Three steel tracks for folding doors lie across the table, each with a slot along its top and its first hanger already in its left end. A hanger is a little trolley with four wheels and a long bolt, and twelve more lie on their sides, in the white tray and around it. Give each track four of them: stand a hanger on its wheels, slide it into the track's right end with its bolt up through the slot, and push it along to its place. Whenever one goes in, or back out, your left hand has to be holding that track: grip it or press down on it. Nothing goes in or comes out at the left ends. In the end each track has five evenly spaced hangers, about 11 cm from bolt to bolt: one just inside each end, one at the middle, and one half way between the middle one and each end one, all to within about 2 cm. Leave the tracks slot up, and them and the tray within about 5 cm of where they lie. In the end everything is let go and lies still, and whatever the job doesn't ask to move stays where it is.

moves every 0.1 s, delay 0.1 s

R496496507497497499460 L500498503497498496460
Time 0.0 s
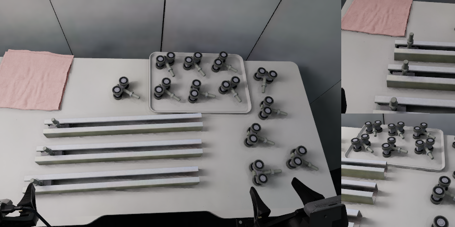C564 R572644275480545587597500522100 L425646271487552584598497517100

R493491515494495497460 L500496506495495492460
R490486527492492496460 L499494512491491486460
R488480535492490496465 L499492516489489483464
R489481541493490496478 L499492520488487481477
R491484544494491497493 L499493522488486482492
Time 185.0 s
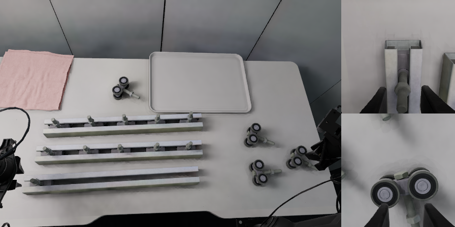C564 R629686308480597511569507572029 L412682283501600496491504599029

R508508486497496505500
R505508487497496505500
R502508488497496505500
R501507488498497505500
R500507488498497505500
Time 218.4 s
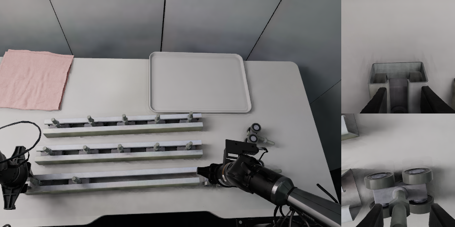C564 R554691289503599515599499487039 L411700284499600499493501600029

R498513501500494500490 L502506497
R497517501499491500495 L502506496
R497518501499491499500 L502506497
R498515501499492499500 L502507497
R500510501499496499470 L502507496
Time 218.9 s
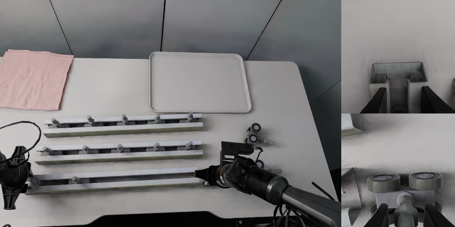C564 R552696289501599516600500496030 L411700284499600499493501600029

R501506500499497499470 L502506497
R502503500499499499483 L502506497
R502503500499499499483 L502506497
R502504499499499499483 L502506497
R501499500499502499490 L502506497
R501495500499505499490 L502506497
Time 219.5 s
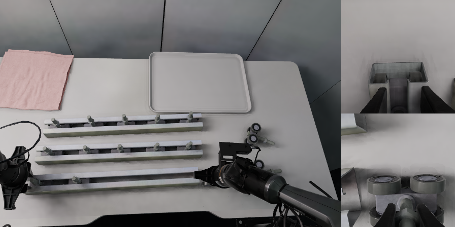C564 R552697290500599516600500497018 L411700284499600499493501600029

R501492501499512500490 L502506497
R499490502499519501490 L502506497
R497490503500517501490 L502506496
R495490504501513501490 L502506496
R495492504501508501490 L502507496
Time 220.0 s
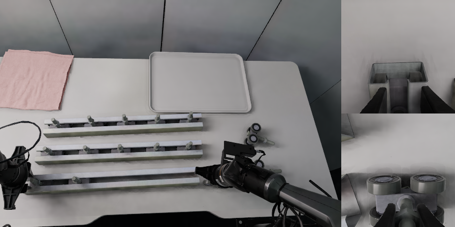C564 R553695289504599514598499480018 L411700284499600499493501600029

R496494504501504501490 L502507496
R496495503 L502507497
R497495503 L502506497
R497495504 L502506497
R497495503 L502506497
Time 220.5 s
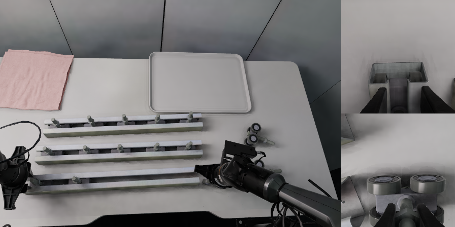C564 R552695290504599514597500477018 L411700284499600499493501600029

R498496502 L502506497
R499498501 L502506497
L502506497
L502506497
R497501500501502502508 L502506496
R495503499501505504500 L502506497
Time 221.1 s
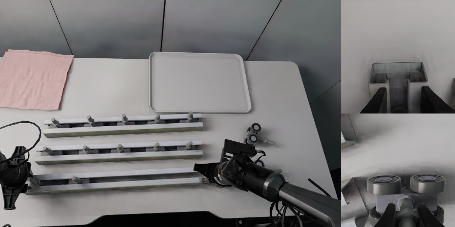C564 R552694290504599514597500477018 L411700284499600499493501600029

R495503499501504504500 L502507496
R494504499501504503500 L502507496
R493505498501503503500 L502506497
R492504498501503502500 L502506497
R492504498 L502506497
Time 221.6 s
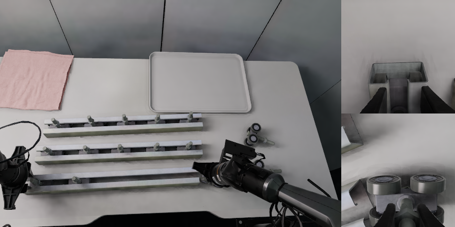C564 R550694290501599516595504470018 L411700284499600499493501600029

R493504498500492500500 L502506496
R494503499500482500500 L502506497
R494502502500479499500 L502507497
R493502502500480500500 L502507496
R492502502500485500500 L502506496
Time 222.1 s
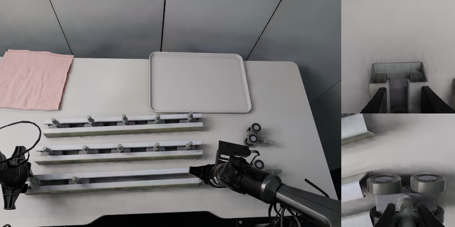C564 R548694290499599516599503489018 L411700284499600499493501600029

R491502503500488500500 L502506497
R491502503500491501500 L502506496
R489502503500493501500 L502506496
R488501503500493502500 L502507496
R487501503500494502500 L502507496
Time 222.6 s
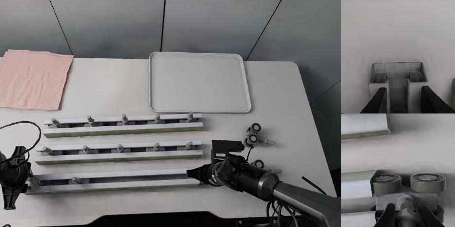C564 R546695290499599515600501500018 L411700284499600499493501600029

R489501503501495502500 L502507496
R488500504501496502500 L502506496
R487500505501496502500 L502506496
R486500505501496502500 L502506496
R486499504501497502500 L502507496
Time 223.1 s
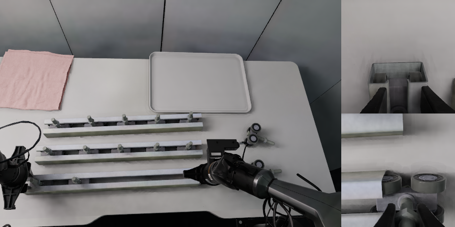C564 R543695291498599514600501505018 L411700284499600499493501600029

R486499503 L502507496
R487500502 L502507496
R487500502 L502506496
R487500502 L502506496
R489500502 L502506496
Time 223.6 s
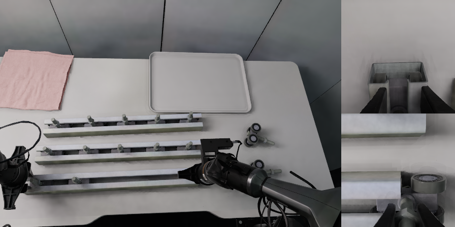C564 R539695291497599515600502507018 L411700284499600499493501600029

R489500502 L502507496
R489500502 L502507496
R490500502 L502507496
R490500501 L502506496
R490500501 L502506496
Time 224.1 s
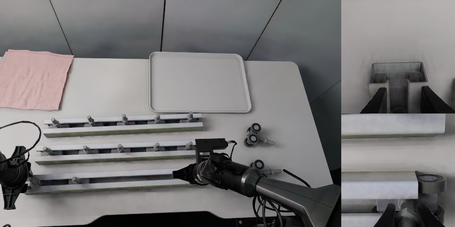C564 R535695291497599515600502507018 L411700284499600499493501600029

R491500501501501501500 L502506496
R494500502 L502507496
R496500502 L502507496
R497500502 L502506496
R497500502 L502506496
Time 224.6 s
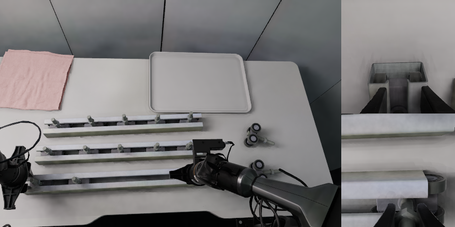C564 R534695291497599515600503505018 L411700284499600499493501600029

R498500502 L502506496
R498500503 L502507496
R498500502 L502507496
R498500502 L502506496
R498500502 L502506496
R499500501 L502506496
L502507496
L502507496
L502506496
L502506496
L502506496
L502507496
L502507496
R494500500500500500514 L502506496
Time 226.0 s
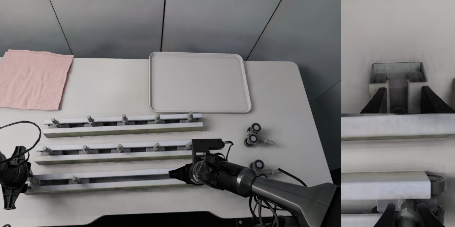C564 R533695291496599516600503506018 L411700284499600499493501600029

R488500500 L502506496
R477500498500499499496 L502506496
R471503494499498497491 L502507496
R465503493499498496500 L502507496
R465504492499499495500 L502506496
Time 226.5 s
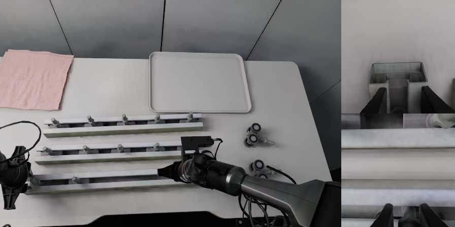C564 R521693293493598519599506509022 L411700284499600499493501600029

R465504491499499495500 L502506496
R466504491499499495500 L502506496
R466505491499499495500 L502506496
R467505491499499495500 L502507496
R467506491499499494500 L502507496
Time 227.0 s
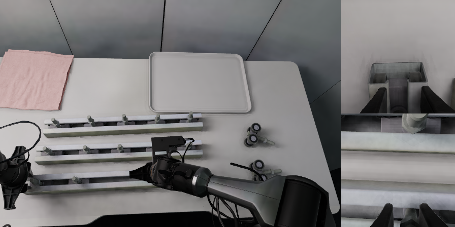C564 R502692292492597522599505513022 L411700284499600499493501600029

R467507491499499494500 L502506496
R467506491499499494500 L502506496
R467506491500499494500 L502506496
R470506491500500495500 L502506496
R474507491499500495500 L502507496
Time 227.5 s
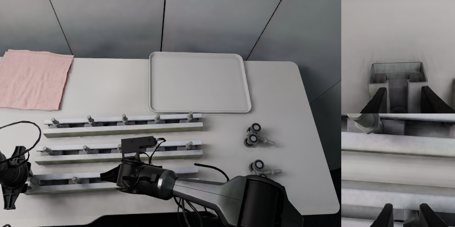C564 R484692291493597524599503516022 L411700284499600499493501600029

R480507491499500495500 L502507496
R484507491499500494500 L502506496
R489507491498500494500 L502506496
R493508492498500495500 L502506496
R497507492498500495500 L502507496
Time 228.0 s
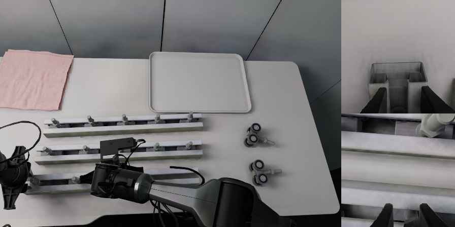C564 R473692290493596525598502517022 L411700284499600499493501600029

R500507492498500495500 L502507496
R503498489499500497500 L502506496
R505489487499500499500 L502506496
R509477485499502501500 L502506496
R513467484499503503500 L502506496
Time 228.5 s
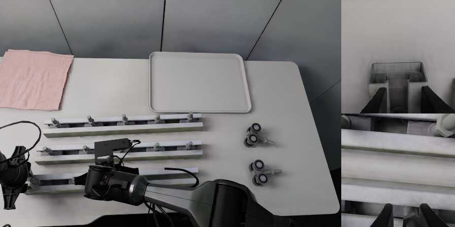C564 R471688288491596526598504518022 L411700284499600499493501600029

R525473491497509501508 L502507496
R537485498494515499508 L502507496
R548497504490520496500 L502506496
R553503508488523495500 L502506496
R552505513488522495500 L502506496
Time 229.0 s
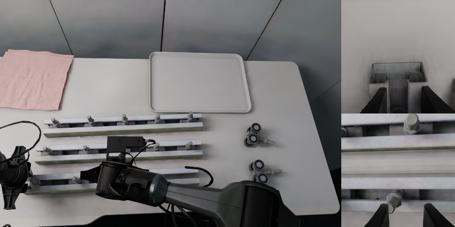C564 R481679289490597523600510500029 L411700284499600499493501600029

R550505515489521495500 L502506496
R548506517489519496500 L502507496
R547506517489518497500 L502507496
R547506516489517498500 L502506496
R547506514490517498500 L502506496
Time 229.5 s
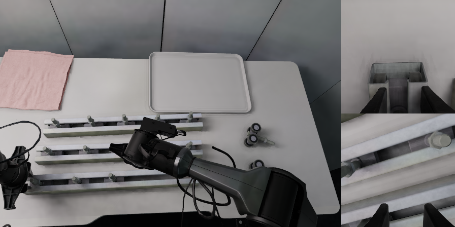C564 R497678300495599515596508473029 L411700284499600499493501600029

R546506512490517499500 L502506496
R546505511489517499500 L502506496
R546505509489517500500 L502507496
R547505506489517501500 L502507496
R547505503489518502500 L502506496
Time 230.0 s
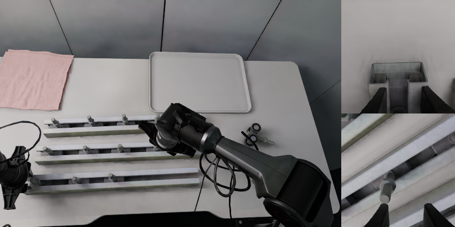C564 R514678309496600506586507449029 L411700284499600499493501600029

R546505502489518502500 L502506496
R546505500489518503500 L502506496
R546504498489519504500 L502507496
R545504495489520505500 L502507496
R544504494490520505500 L502506496
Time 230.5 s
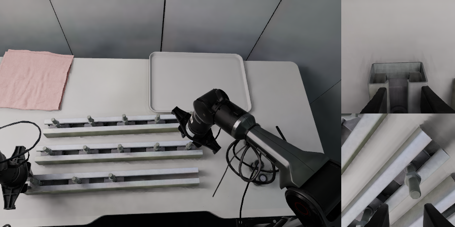C564 R533678314491600499568505427029 L411700284499600499493501600029

R544504491490521506500 L502506496
R544504489490522507500 L502506496
R542504488490523508500 L502506496
R539504487491523509500 L502507496
R537506493492522510500 L502507496
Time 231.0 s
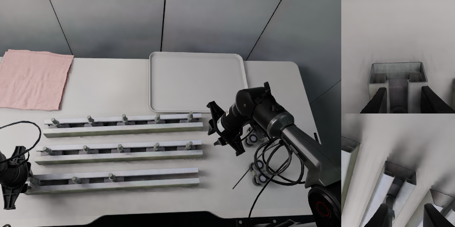C564 R551678314481598496540504408029 L411700284499600499493501600029

R535508499492522510500 L502506496
R534511505493521511500 L502506496
R533512507493520511500 L502506496
R533515506493519511500 L502506496
R533515506494519512500 L502507496
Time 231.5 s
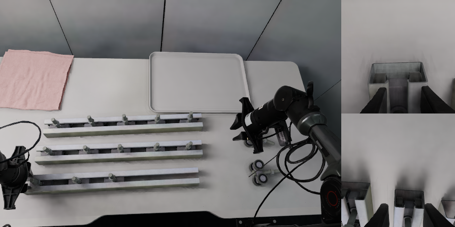C564 R567681320468595500508503400029 L411700284499600499493501600029

R534514505495519512500 L502507496
R534512506496519512500 L502506496
R532511504497517511500 L502506496
R527509503498515510500 L502506496
R520508501498512508500 L502507496
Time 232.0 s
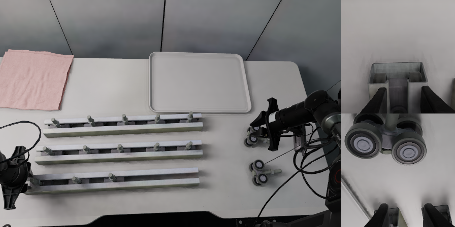C564 R584685325459591509481501402029 L411700284499600499493501600029

R515507499499510508500 L502507496
R512506498499508507500 L502506496
R509505497499507507500 L502506496
R505505496498506506500 L502506496
R503505496498504506500 L502506496
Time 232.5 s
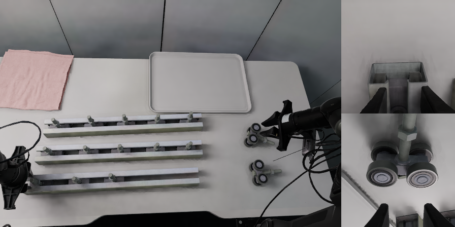C564 R592686326457589516469502405029 L411700284499600499493501600029

R501505496498504506500 L502507496
R500505497498503506500 L502507496
R500504497498503506500 L502506496
R501504497498503506500 L502506496
R498503496498502505500 L502506496
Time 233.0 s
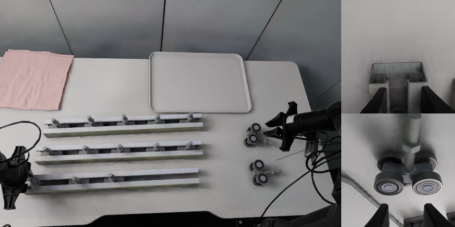C564 R595687327456588518464501407029 L411700284499600499493501600029

R495503496498501505500 L502506496
R493502496498500505500 L502507496
R493502496498500505500 L502507496
R493502495498500505500 L502506496
R493503495498500505500 L502506496
R493502495498500504500 L502506496
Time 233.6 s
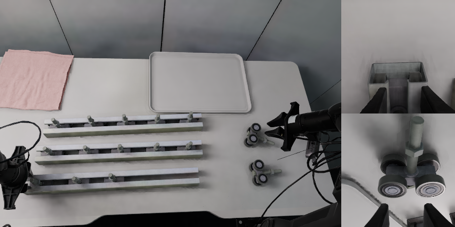C564 R595687327455587519463501407029 L411700284499600499493501600029

R494502495498500503500 L502506496
R495502496 L502507496
R497501497 L502507496
R498501498 L502506496
L502506496
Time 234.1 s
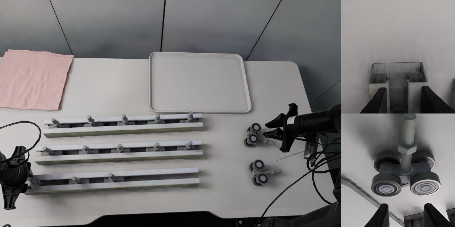C564 R594688326452586517463498407029 L411700284499600499493501600029

L502506496
L502506496
L502507496
R507506498 L502507496
R513512494 L502506496
R517522493 L502506496
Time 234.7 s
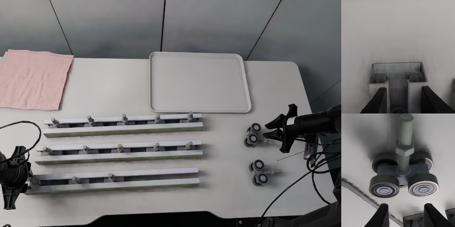C564 R595689325452586517463497407029 L411700284499600499493501600029

R518530493 L502506496
R510535498 L502506496
R503536502 L502507496
R498531505 L502507496
R497527505 L502506496
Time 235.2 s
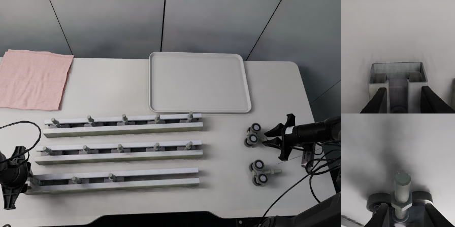C564 R598702323451586517463497407029 L411700284499600499493501600029

R498518504 L502506496
R499511503 L502506496
R500505503501500498470 L502506496
R500503502501500498470 L502507496
R501502502501500499483 L502507496
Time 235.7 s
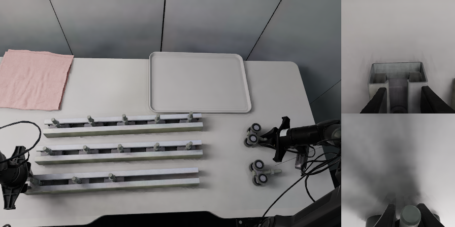C564 R597706323452586517462497407017 L411700284499600499493501600029

R501502502501500499483 L502506496
R501502501501500498483 L502506496
R500494502 L502506496
R500485501501499498490 L502506496
R495480498500494496490 L502507496
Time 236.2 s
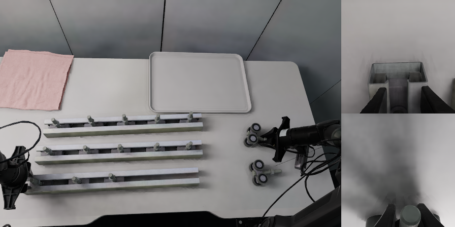C564 R597706323452586517462498407017 L411700284499600499493501600029

R489475495499489495490 L502507496
R481478492498483493490 L502506496
R477482489497480491490 L502506496
R478485489498478490490 L502506496
R480487488498478489490 L502506496
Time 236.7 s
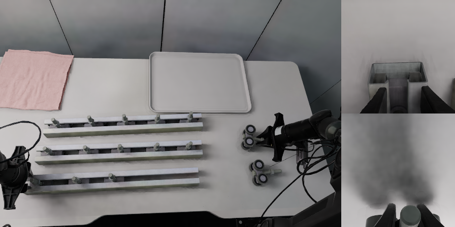C564 R591701320460592506484499401017 L411700284499600499493501600029

R483487488499478488490 L502507496
R485487488499478488490 L502507496
R487487489500478487490 L502506496
R488487490501479487490 L502506496
R486488490502479487490 L502506496
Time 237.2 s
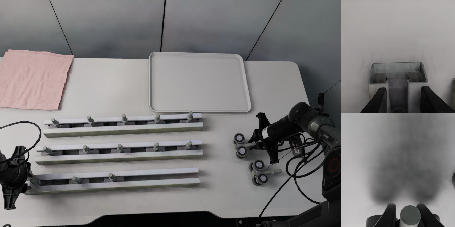C564 R584699315476597494517498402017 L411700284499600499493501600029

R485490490503479487490 L502506496
R485491491505479487490 L502507496
R486491493507479487490 L502507496
R486491495508479488490 L502506496
R486490496509478488490 L502506496
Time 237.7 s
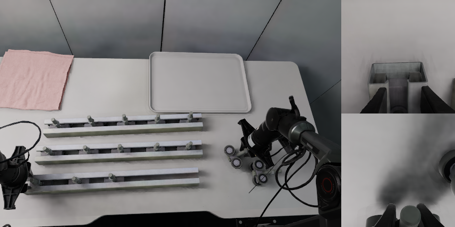C564 R576698309494600493547496412017 L411700284499600499493501600029

R486490497510478489490 L502506496
R486489498511478490490 L502506496
R485489499511479490490 L502507496
R485489500512479491490 L502507496
R486489500513479491490 L502506496
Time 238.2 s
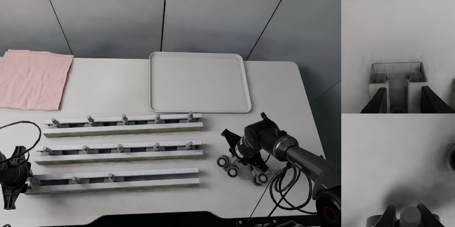C564 R570696305509600504573496432017 L411700284499600499493501600029

R486489500513478491490 L502506496
R485489500514479492490 L502506496
R483489501515479493490 L502506496
R481488501515478495490 L502507496
R479487501515478496490 L502507496
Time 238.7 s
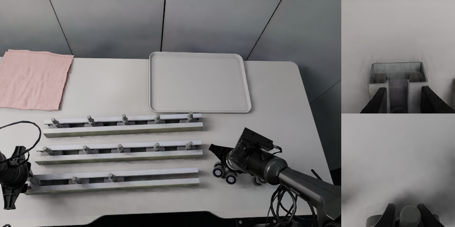C564 R564695301516596522590495458017 L411700284499600499493501600029

R477488501515478498490 L502506496
R476488501515478500490 L502506496
R481494502512483501490 L502506496
R484500503510487501490 L502507496
R489503505507493502490 L502507496
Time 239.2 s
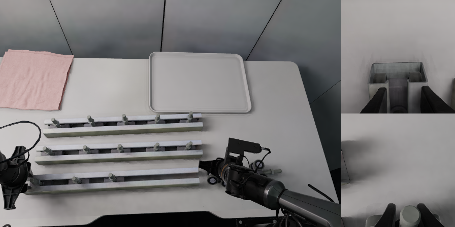C564 R557694298509592539599497484017 L411700284499600499493501600029

R493504506505496502490 L502506496
R495499503501499502523 L502506496
R496493499497499501523 L502506496
R495491492492499502517 L502506496
R496488489489500502500 L502507496
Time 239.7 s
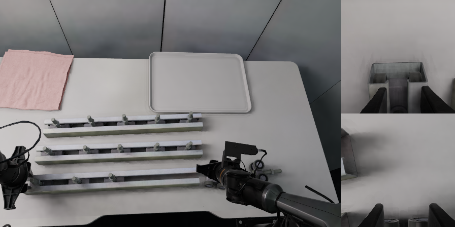C564 R555695297506593537599499487039 L411700284499600499493501600029

R497488488489501502500 L502507496
R499490492492501501500 L502506496
R499492494494500501500 L502506496
R498492496495500502500 L502506496
R497492496495500502500 L502506496
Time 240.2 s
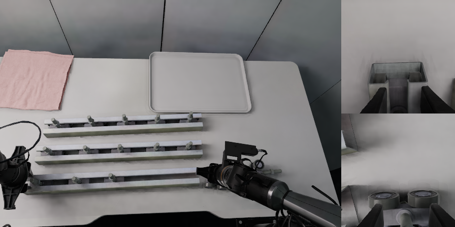C564 R554694291505597524599498487039 L411700284499600499493501600029

R497492496495500502500 L502507496
R498492495494500502500 L502507496
R498493496495500502500 L502506496
R498493499497501501500 L502506496
R499494502 L502506496
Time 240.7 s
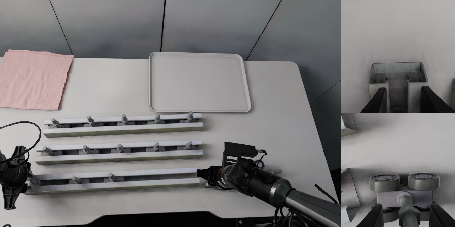C564 R553693288503599514599499487039 L411700284499600499493501600029

R499494504 L502506496
R500495504 L502507496
R499495505 L502507496
R499495505 L502506496
R500496504 L502506496
